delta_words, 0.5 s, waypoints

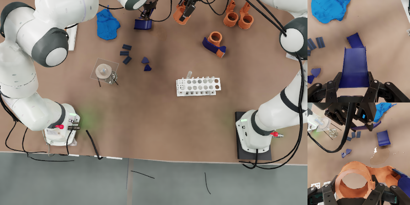R 138 906 692, -46 85 -26, 12 35 93, 78. L -21 933 726, 4 97 22, 48 -21 85, 63. Camera 1154, -1 97 25, 100 1 0

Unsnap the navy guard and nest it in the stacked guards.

R right 16 down 6 near 4 tipaway 8 ccw 9 tipright 4 close 39 L left 20 down 50 away 50 tipnear 6 ccw 12 tipleft 5 close 40
